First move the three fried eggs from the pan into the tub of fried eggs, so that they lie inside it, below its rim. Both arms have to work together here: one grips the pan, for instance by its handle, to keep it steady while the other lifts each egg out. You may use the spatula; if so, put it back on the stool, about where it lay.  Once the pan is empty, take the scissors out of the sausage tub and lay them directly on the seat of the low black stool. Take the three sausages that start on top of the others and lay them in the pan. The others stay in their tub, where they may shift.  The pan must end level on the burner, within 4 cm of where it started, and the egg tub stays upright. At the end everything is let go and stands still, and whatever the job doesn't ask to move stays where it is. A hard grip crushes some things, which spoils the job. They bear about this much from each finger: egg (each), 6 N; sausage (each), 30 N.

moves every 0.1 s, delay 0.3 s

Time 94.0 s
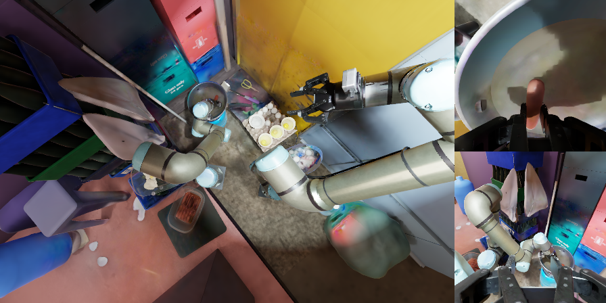C582 R537634304419557509512500599055 L455781372510585551402500520028

hold
hold
L500494500
L500488500
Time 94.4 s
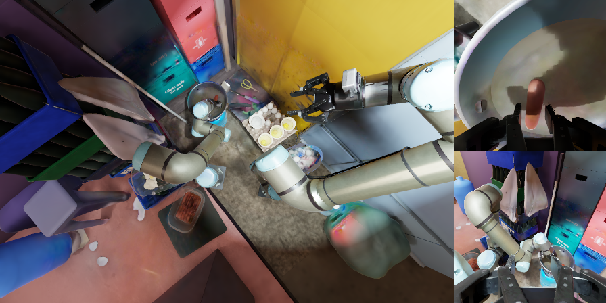C582 R537634304419557509512500599055 L455781372511585551402500520037

L499474493
L498465485499501500500
L495464461497504500500
L492471443495506500500
L490478427494507499500
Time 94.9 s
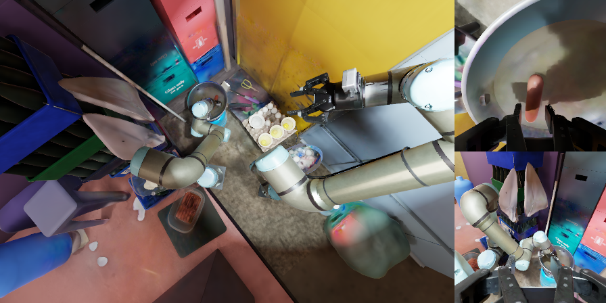C582 R537634304419557509512500599055 L455775370511585551402500520037

L489480427494507499500
L487482426494507498500
L486483426495508498500
L483484426494508497500
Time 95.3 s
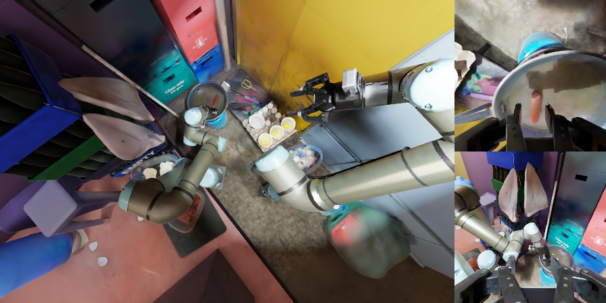C582 R537634304419557509512500599055 L452765350514588545404502527037

L482486426494508497500
L479487427494507497500
L479487427494506497500
L476489428494506497500
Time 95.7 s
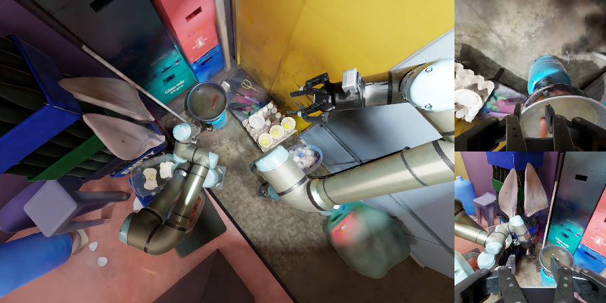C582 R537634304419557509512500599055 L447759323521591536407507536037

L475490428494505497500
L470495429493505498500
L468497430492504498500
L464503432492503497500
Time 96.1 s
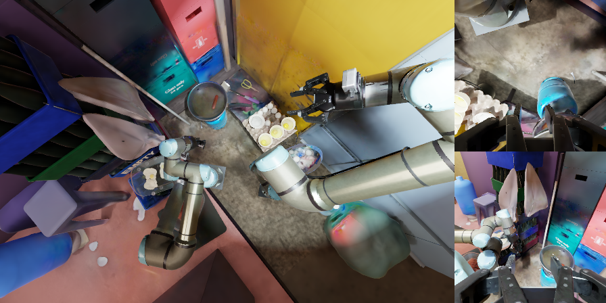C582 R537634304419557509512500599055 L439755296527593527410514542037

L463506434493502495500
L463511434494501493500
L465513434496501491500
L469518432499501491500
